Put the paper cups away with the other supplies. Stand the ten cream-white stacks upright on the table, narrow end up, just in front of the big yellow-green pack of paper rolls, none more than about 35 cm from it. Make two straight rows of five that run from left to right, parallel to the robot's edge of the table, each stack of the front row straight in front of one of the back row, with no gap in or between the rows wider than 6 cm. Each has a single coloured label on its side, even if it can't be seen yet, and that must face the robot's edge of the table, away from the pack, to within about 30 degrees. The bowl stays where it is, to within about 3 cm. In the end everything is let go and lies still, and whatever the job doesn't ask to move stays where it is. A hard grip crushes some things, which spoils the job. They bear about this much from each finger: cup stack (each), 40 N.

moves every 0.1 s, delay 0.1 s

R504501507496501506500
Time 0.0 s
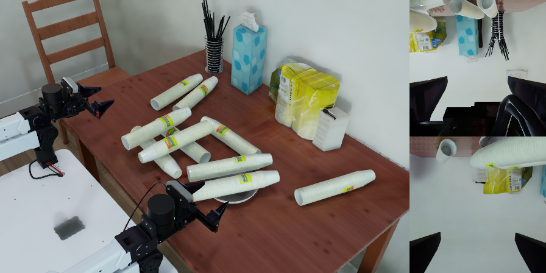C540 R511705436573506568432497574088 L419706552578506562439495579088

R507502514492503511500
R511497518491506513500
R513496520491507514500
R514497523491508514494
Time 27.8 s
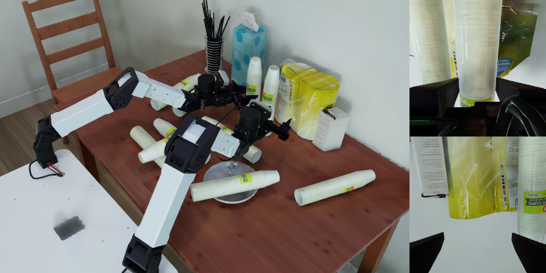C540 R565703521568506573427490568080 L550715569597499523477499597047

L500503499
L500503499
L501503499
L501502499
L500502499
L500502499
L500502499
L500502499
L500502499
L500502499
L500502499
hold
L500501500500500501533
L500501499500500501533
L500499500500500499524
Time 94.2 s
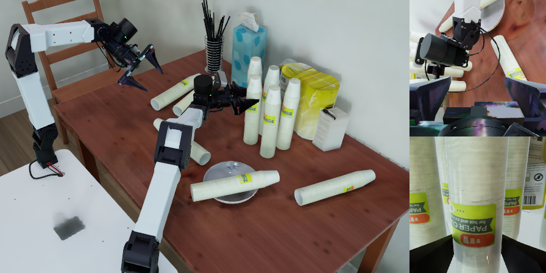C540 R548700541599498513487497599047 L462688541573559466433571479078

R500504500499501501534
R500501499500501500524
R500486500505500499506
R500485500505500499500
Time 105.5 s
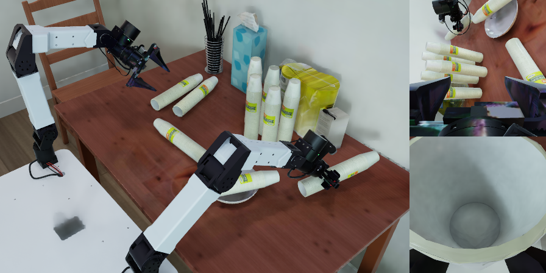C540 R604731481574557535458499591049 L473684539583542462451586488080

R499471515517491485490 L531485494504508478505
R490467516518491487490 L531485494504508478505
R484463518519490489490 L530484493504508478500
R479462519519491494490 L526486493503507480500
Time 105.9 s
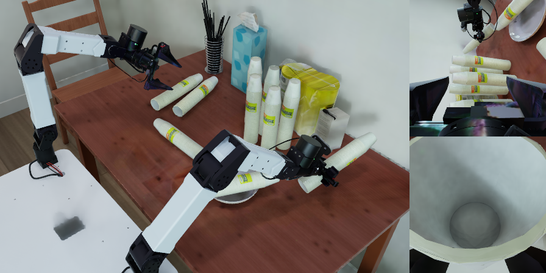C540 R601724485576541551449489585049 L484681537587524456472596495085

R475463521518492499490 L522488493503506482500
R476469519514494501490 L518489494502505485500
R475473518513495505490 L518490493502505485500
R473474517513495508490 L519491492502506484500
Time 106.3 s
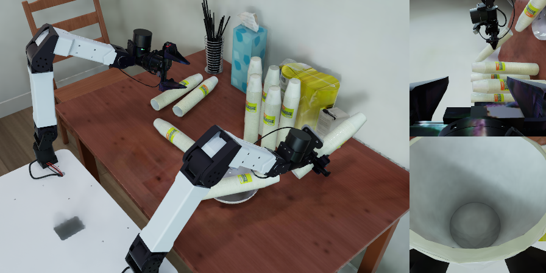C540 R592713491571531563443472578049 L491677535587507451491600499085

R476479515511495508490 L516491493502506486500
R475480515510496510490 L517488493503506485500
R472480515510496514490 L520486492503506482500
R478484512507497511490 L514491493502505486500
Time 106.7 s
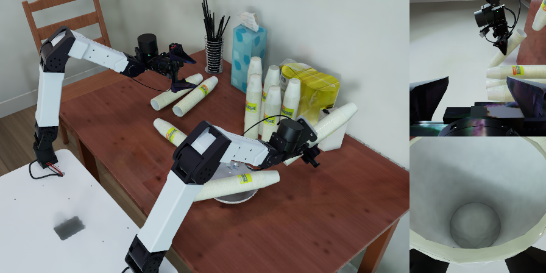C540 R583705497564532570446454570049 L499675532583493445510599502085

R478484511508497512490 L514490494502505485500
R476482511509498515490 L519486494503506481500
R472476512510497517490 L523488492504506479500
R471474512511497518490 L522488492503506479500
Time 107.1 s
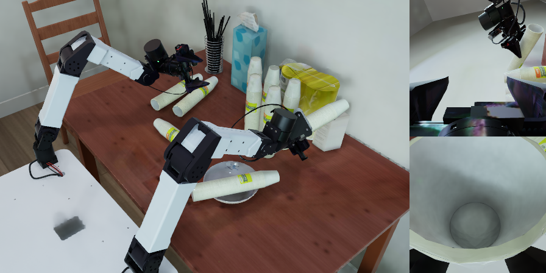C540 R574699501556535575454437563049 L506672530575478438532595504085

R475475509511497518490 L519488492503506479500
R477477507511497518490 L518490492502505479500
R479476505512496517490 L515492490502505479500
R481474504513496517490 L513494487501505480500
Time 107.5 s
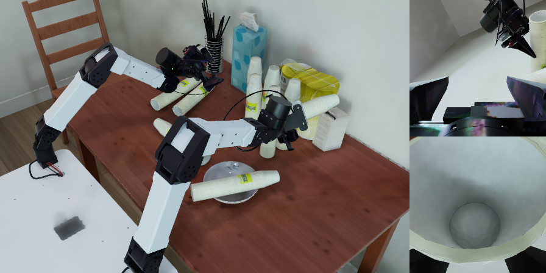C540 R566691503545536582470420552049 L514667527562461431558581506085

R485472502514494515490 L511494484500504484500
R489470499516493513490 L510493483499503488500
R491470497517492511490 L507496490499502494500
R493469495518491508490 L504501498
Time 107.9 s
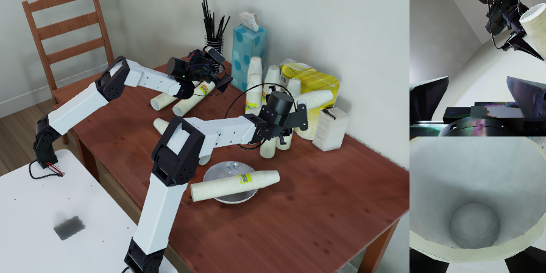C540 R562681503531526591485406532049 L517664520550452428572569504085

R491470493518488504490 L503503503
R490471491518486501490 L503503502
R487474490517485497490 L503504502
R483477489516485493490 L503504502
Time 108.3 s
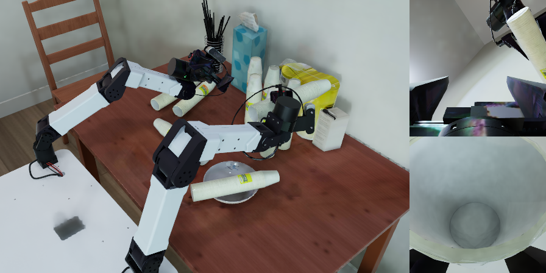C540 R560674499518509598486402511049 L517664521550452428572569504085

R476483491515485489490 L503503501
R471487493514486485490 L502501501
R464492498512489483490
R460495502511492482490
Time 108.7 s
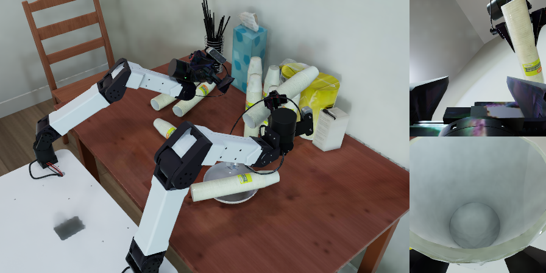C540 R550672497502491600473404492049 L518665521550452428572570503085

R468495504509495486490
R469494505509497487490
R468495507509500488490
R462496510509500487490
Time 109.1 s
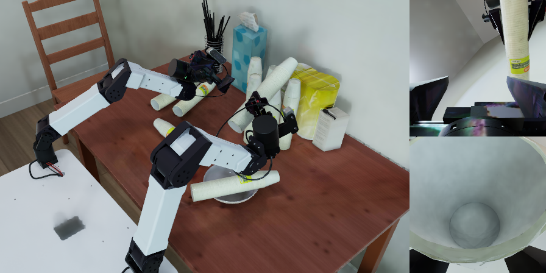C540 R537672499494482598461410481049 L518665521550452428571570503085

R476495506507501491490
R478494504507503492490
R475495505508504493490
R470495507508503493490
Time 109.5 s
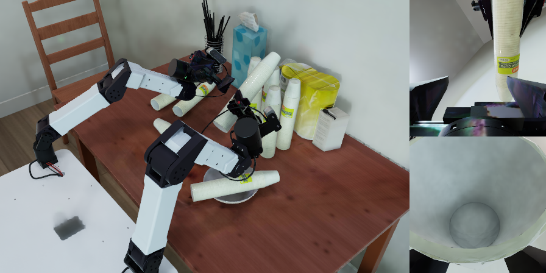C540 R525672503492474596453416474049 L518665521550452428571570503085

R475495505507503494490
R482495502506504495490
R485495501505504496490
R487495501504504497490
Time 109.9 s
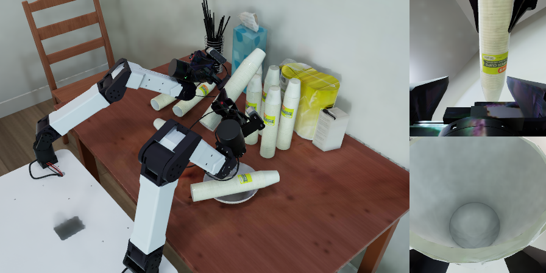C540 R517672504494469595450419471049 L518665521550452428571570503085

R490495500504503497490
R492496500503503497490
R492496500503503497490
R492497500503502498490
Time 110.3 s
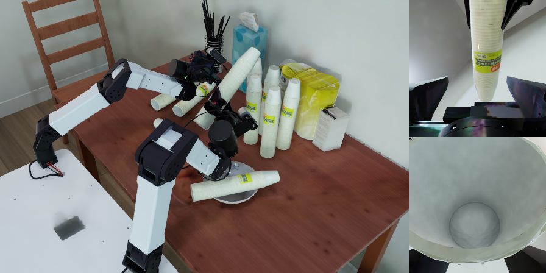C540 R514672505495467594448420470049 L518665521550452428571570503085

R492496500503502498490
R493496500502502498490
R496497499502502498490
R498497499502502498490
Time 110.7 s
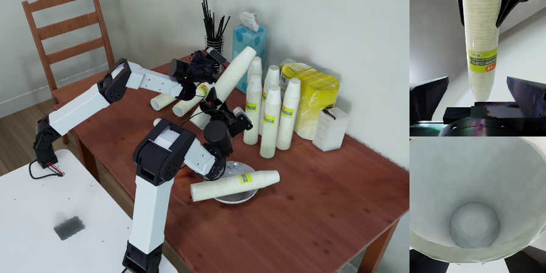C540 R512672505496466594448421469049 L518665521550452428571570503085

R499497499
R499498499
hold
R500498499
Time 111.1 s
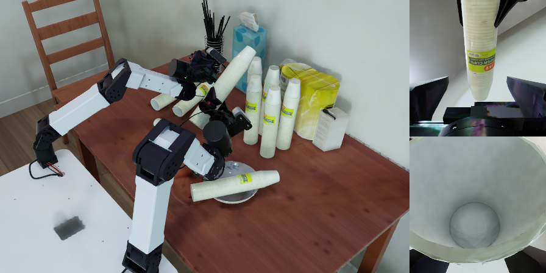C540 R512672505496465594447421469049 L518665521550452428571570503085

R500498499
hold
hold
hold
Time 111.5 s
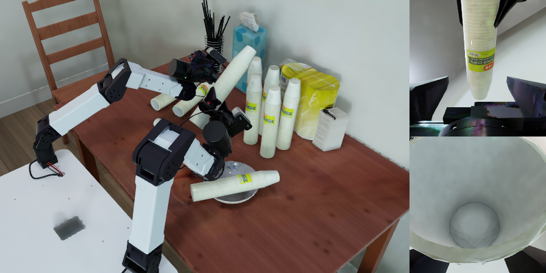C540 R512671505497465593446422469049 L518665521550452428571570503085

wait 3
L506494491
L511489484
L510490484
L509493488
L509493492500499500500
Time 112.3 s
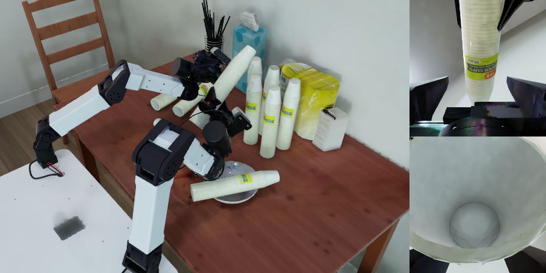C540 R512671505497465593446422469049 L522661515550452428571570502085

L509493491
L507495491
L505497494
L504497496
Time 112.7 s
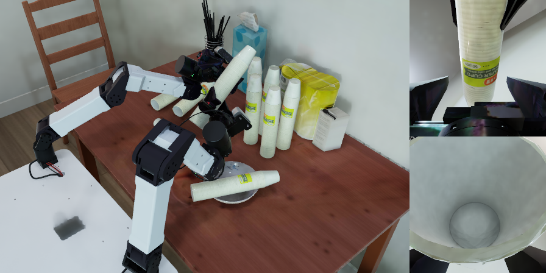C540 R512671505497465593446422469049 L524659512550452428571571502085

L504497496
L504497495
L504497494
L504497495
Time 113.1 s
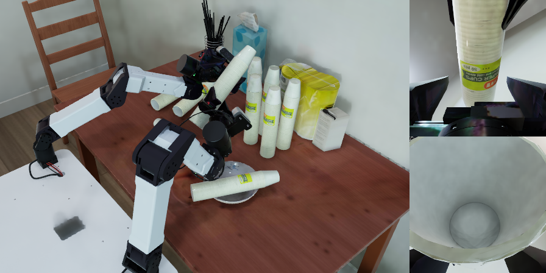C540 R512671505497465593446422469049 L526658511551452428571571502085

L502499497500499500460
L501500500500499500460
L499499500501499500460
L499497500501500499476
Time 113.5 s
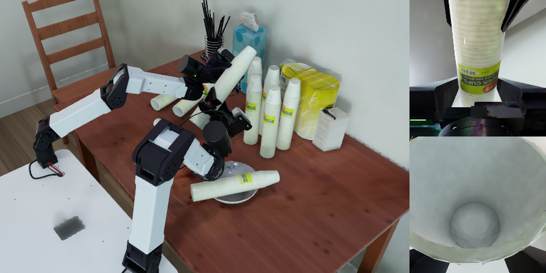C540 R512671505497465594446422469049 L526658510551452429570571502050

L499498500501500499478
L499499501501500499479
L499500501500500500479
hold
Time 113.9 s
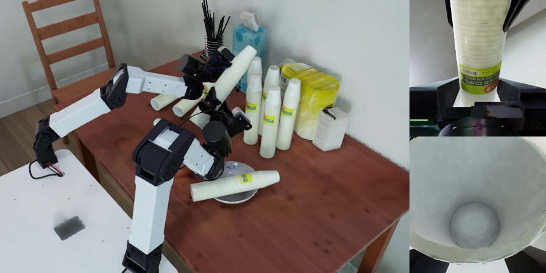C540 R512671505497464593446422469049 L526658510551452429570571502049

hold
hold
hold
R499500500499499499533
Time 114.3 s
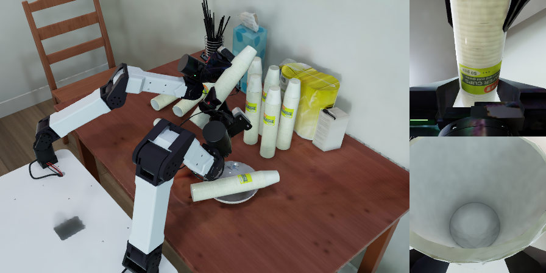C540 R512671505497464593446422469053 L526658510551452429570571502049

R499500500499499500533
R500501500499500500524
R503504501499501501506 L500498499
R503504501 L500498498
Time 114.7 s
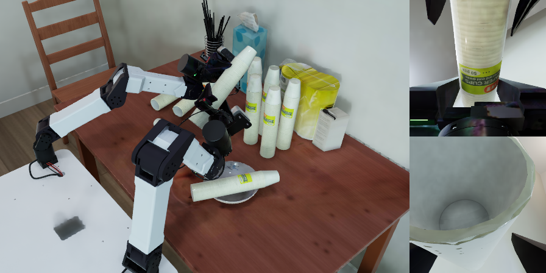C540 R511670505495464593445423468080 L526658510551453428570571503049

R502503501 L500498498
R502502501 L500498499
hold
L500498501
